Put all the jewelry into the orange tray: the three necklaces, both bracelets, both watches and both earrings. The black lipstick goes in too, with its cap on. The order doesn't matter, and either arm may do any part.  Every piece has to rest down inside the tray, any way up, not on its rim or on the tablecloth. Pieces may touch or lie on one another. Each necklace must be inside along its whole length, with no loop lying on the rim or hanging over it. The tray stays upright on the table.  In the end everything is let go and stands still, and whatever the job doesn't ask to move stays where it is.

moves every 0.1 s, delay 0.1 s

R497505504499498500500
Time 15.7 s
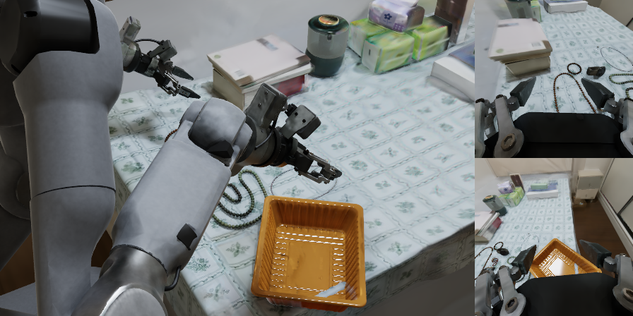C539 R545668462560560552565500424089e471627337 L478706579579557523527501404088e347646510

R495510508498496501500
R490521517494491502482e532493504
R487527523492487502482e543492508
R484534529488481503472
R481539533486478504482
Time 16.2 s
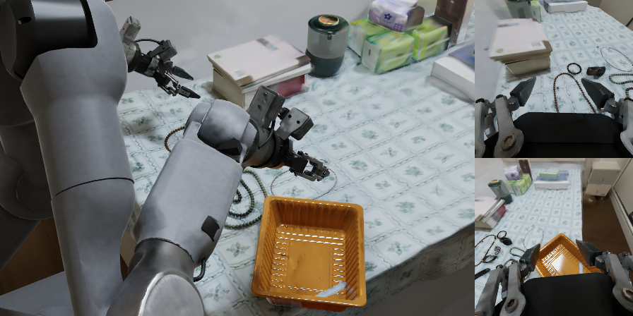C539 R538680471547569555579495438068e485624341 L478706579579557523527501404088e347646510

R484537535486476504474e582473530
R484537533484473504482e596455540
R488538531482472503474e596447555
R486542532480470503482e595441575
R486546534479468503488e588439592
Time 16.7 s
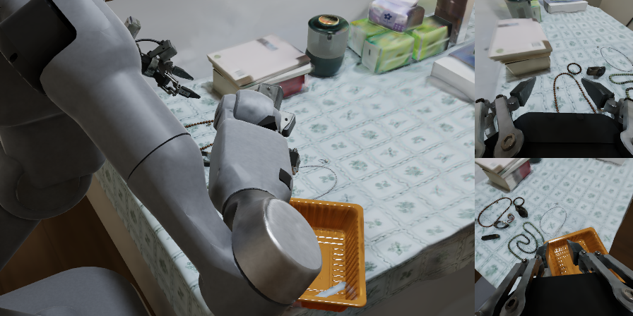C539 R526696487519583552596494474031e516614362 L478706579579557523527501404088e347646510

R487550535478466502500e578440608
R492551534479469501500e559451614
R496548533482474499500e536467609
R499536530488482498500
R493531525492488500500
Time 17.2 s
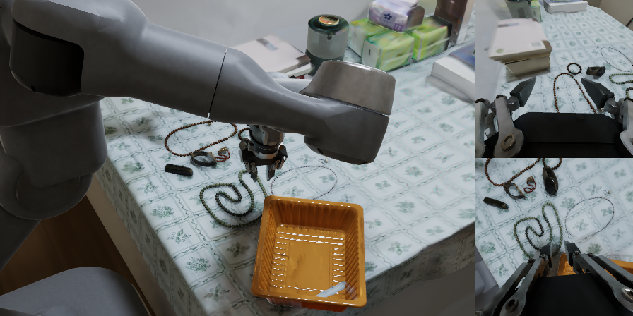C539 R517716503496595531598499517027e538599400 L478706579579557523527501404088e347646510

R494522517495493501500
R496515511497496500500e500489536
R499509504e501487523
R504503500
R504501499
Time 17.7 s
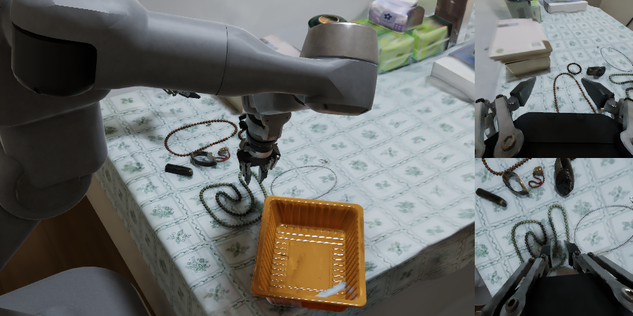C539 R514724509492597525596501527027e539597419 L478706579579557523527501404088e347646510

hold
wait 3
R500503499
R500506498
R499507498e500490512
R498507498e500486517
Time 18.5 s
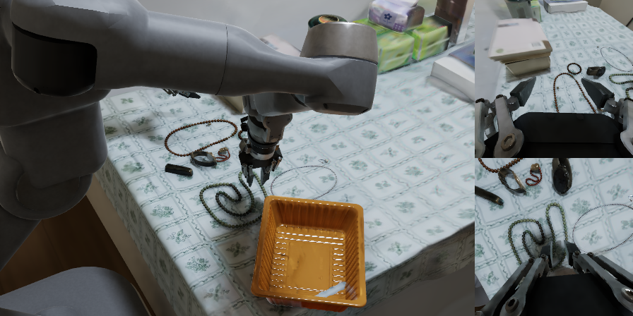C539 R514726509492596525597501526027e538596421 L478706579579557523527501404088e347646510

R502506497
R502506497
R500507499e499493513
R498508500e498491517
R501506499
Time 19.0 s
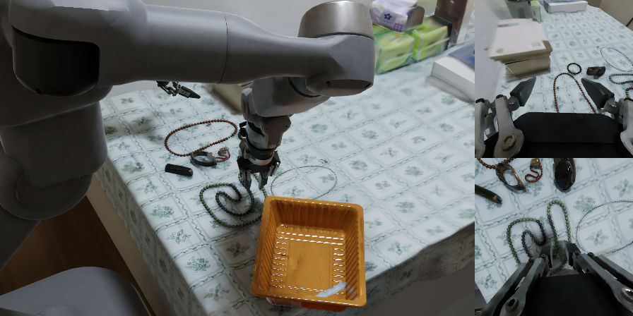C539 R514729509492597525596501527027e538593426 L478706579579557523527501404088e347646510

R502506499
R501507501
R499506500e498496510
R498506499e498496511
R501506499
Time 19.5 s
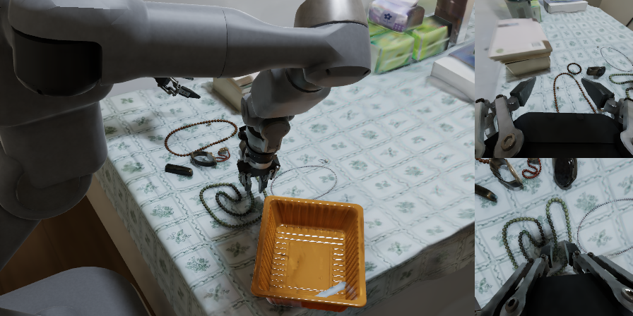C539 R514732509492597525596501527027e537592430 L478706579579557523527501404088e347646510

R501505499
R498506499
R498507499
R499506499
R499506499
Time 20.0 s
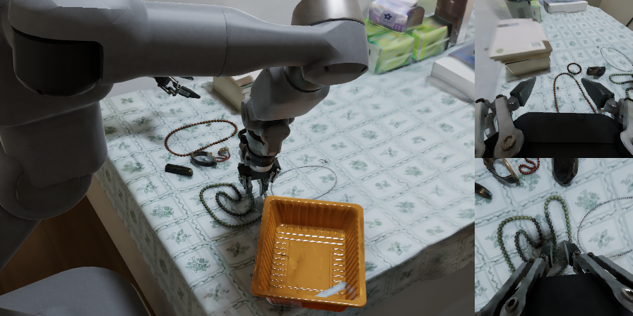C539 R515734509493597525596500527027e537592432 L478706579579557523527501404088e347646510

R498507499e498502506
R500500500
R500500500
hold
hold
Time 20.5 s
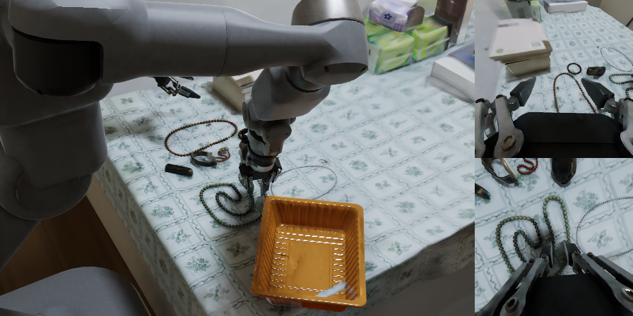C539 R515734509493597525596500527026e537592432 L478706579579557523527501404088e347646510

R498501499
R498502499
R499502499500500500474
R499501499500500500474
R500501500500500500483
hold
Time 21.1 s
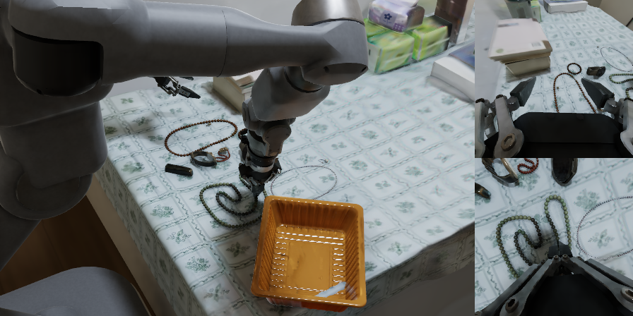C539 R515734509493597525596500527005e537592432 L478706579579557523527501404088e347646510

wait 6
R499497500
R499494500
R499487500501499501496
R500482501502499502496
R500475501503499503496
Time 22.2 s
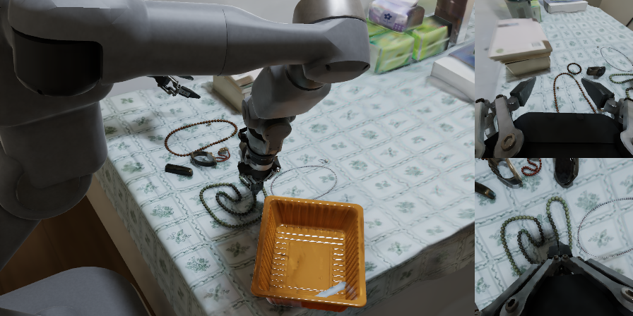C539 R514731509491596525596502528005e538589430 L478706579579557523527501404088e347646510

R499470501503499503496
R499462501503499504496
R498456502504499505496e505466485
R499448502505498505496e504461481
R499444500505497505496
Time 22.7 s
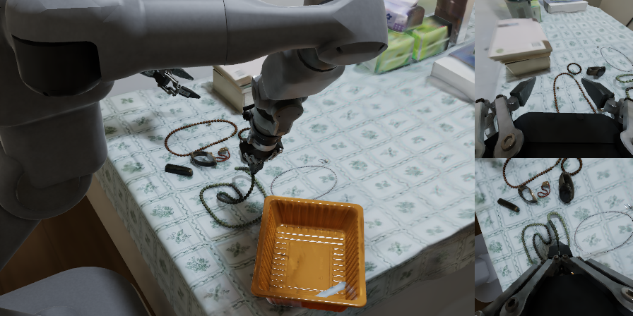C539 R512712509482594530595508531005e540576422 L478706579579557523527501404088e347646510

R499437500505498507496
R498432501506498507496
R500428502507498507496
R498427502506497507496
R500426502506497507496
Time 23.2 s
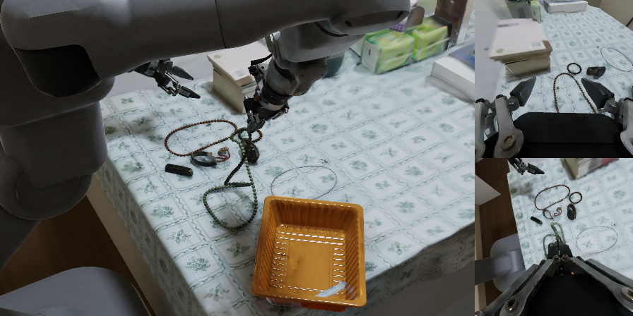C539 R510680508468587537591519537005e539559407 L478706579579557523527501404088e347646510

R500425501507497507496
R504428497505498504496
R505430494504498502496
R508434490503497501496
R512440485502497499496
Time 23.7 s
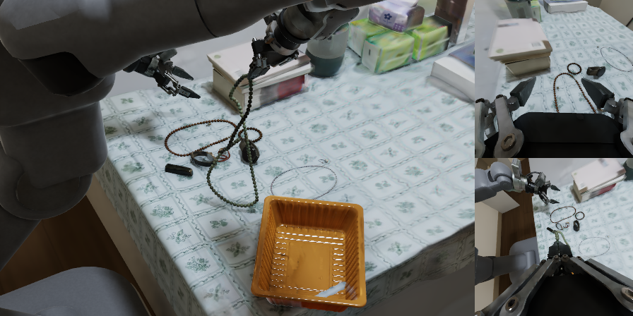C539 R510649506458581540587524543005e534546393 L478706579579557523527501404088e347646510

R517449479501498497496
R520455475500498495496e478471476
R523464469498498494496e477471478
R527470464497498492496
R532478459496499490496
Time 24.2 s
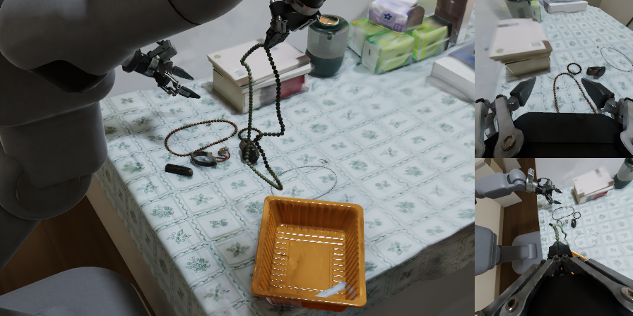C539 R520626491462585536586518548005e524534380 L478706579579557523527501404088e347646510

R534483456495499489496
R532489456495499490496e478486478
R531493457496499491496e479488479
R529497459496499491496
R526498464497499493496
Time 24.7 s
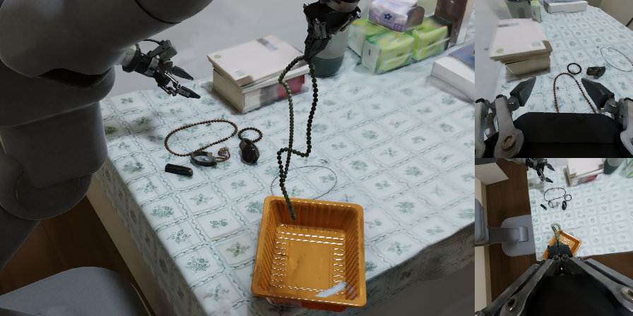C539 R537622469478594527587506549005e516529369 L478706579579557523527501404088e347646510

R520499470497499494496
R519500473498500495496
R514499479499500496496
R511499482499500497496e491494494
R507499488e492492499
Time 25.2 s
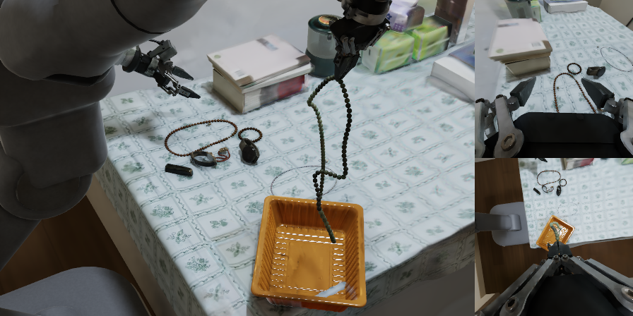C539 R545622457485596523586501551005e512529362 L478706579579557523527501404088e347646510

R506499491499500498496
R504499496
hold
hold
hold
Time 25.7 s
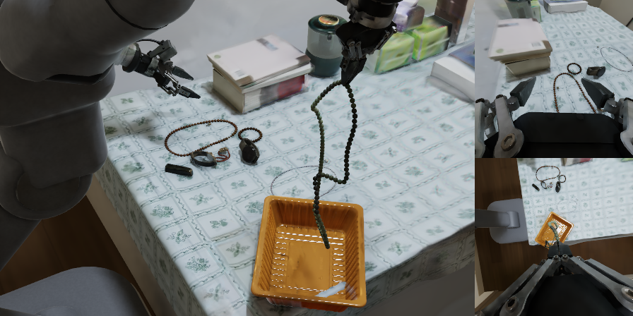C539 R547622454487597522586500551005e510527362 L478706579579557523527501404088e347646510

hold
hold
R499506501
R499511501
R499524500
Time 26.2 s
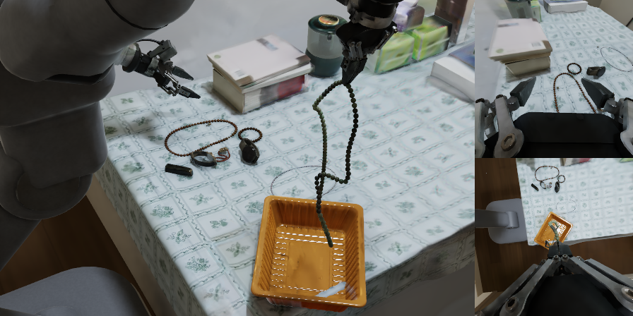C539 R547624455487597523586499551005e511528362 L478706579579557523527501404088e347646510

R499534499
R497547499
R497554499
R495558498
R495559497
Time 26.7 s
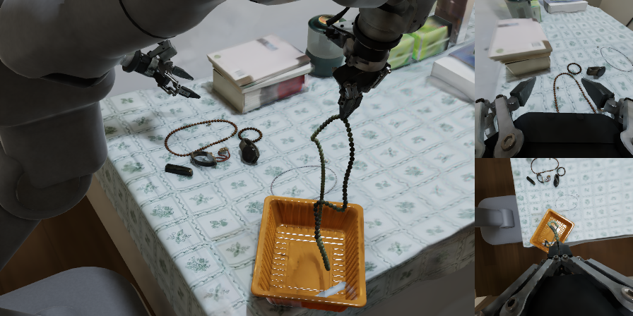C539 R549645455488597523586498551005e517534365 L478706579579557523527501404088e347646510

R494560495
R494561494
R493561493e521530508
R494561493e520533508
R494560495
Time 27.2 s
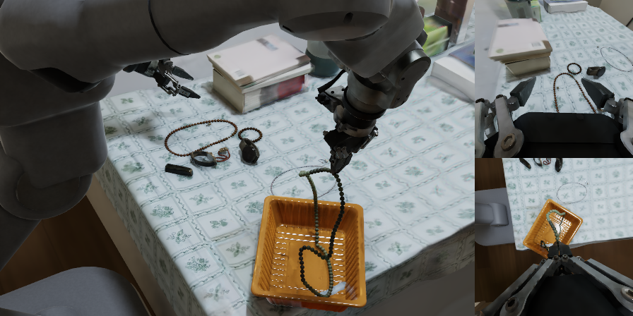C539 R547674453488597523586499551005e526545370 L478706579579557523527501404088e347646510

R494560494
R495560493
R495560493
R495560493e515538515
R495560492e513541514
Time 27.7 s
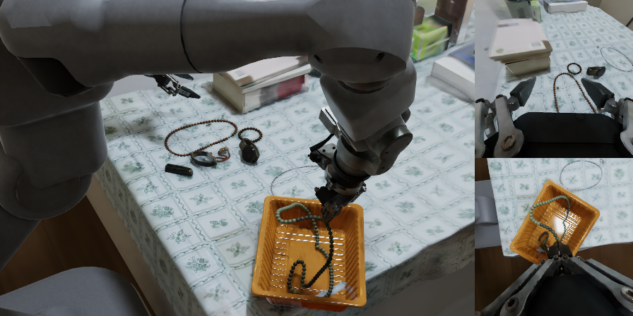C539 R546700452488597523586499551005e534558377 L478706579579557523527501404088e347646510

R495555494
R496550495
R497539497
R498531497
R499519499
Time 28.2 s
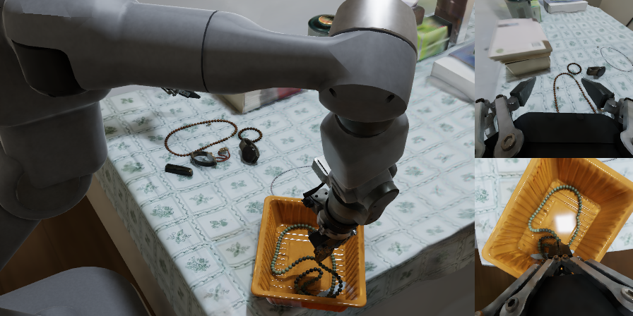C539 R545725449487597523586500551005e538573384 L478706579579557523527501404088e347646510

R500512500
R500505501499500500522e500507498
R500501501499500500522e499505496
R499500501500501500518
R499500500500501500506
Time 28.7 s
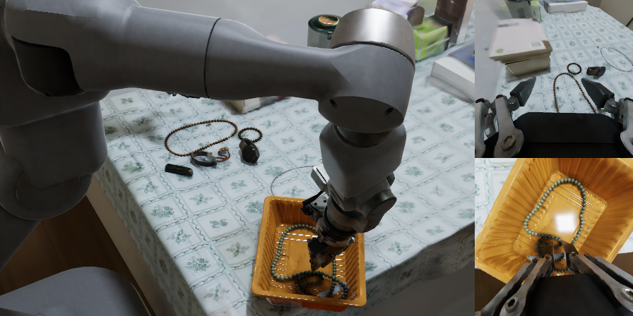C539 R545727449487597522586500551025e539577385 L478706579579557523527501404088e347646510

hold
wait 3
R498496505500502501500
R497491511501504500500
R495480525502507500500
R493471535503511500500
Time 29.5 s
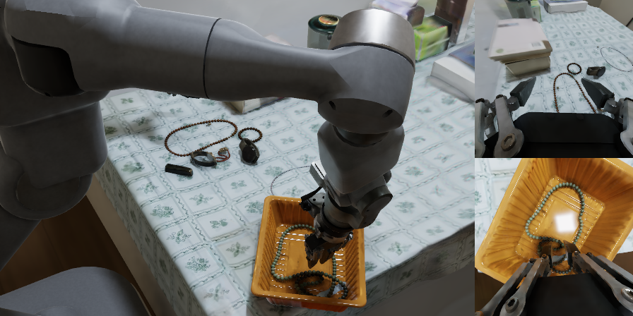C539 R543724453488597522590501545026e539577385 L478706579579557523527501404088e347646510

R491467550504516499500
R488468557504520499500
R484476563505523500500
R482485564506525500500e504524515
R480495562506527500500
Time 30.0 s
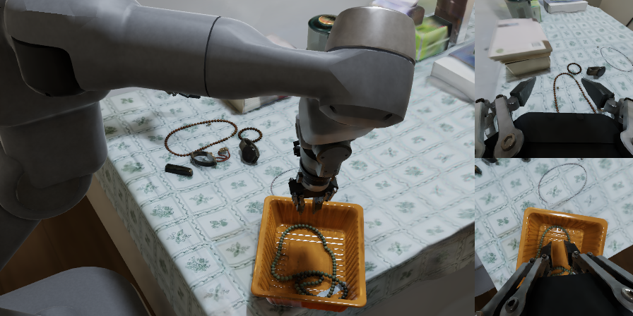C539 R540712477499595530599498510026e539578387 L478706579579557523527501404088e347646510

R479499563506529500500
R479506561505527501500
R479511561505524501500e499537551
R484521555504522500500e494539553
R485528550503519500500
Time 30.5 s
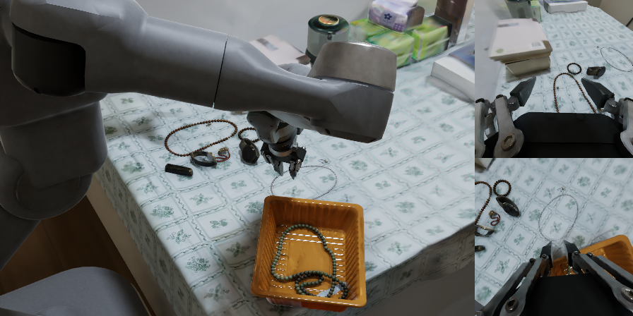C539 R532714506516592535592499460026e539596404 L478706579579557523527501404088e347646510

R487533540503515500500
R490532533502511500500
R494524520501507500500
R497515514501505500500
R501507506e494512504
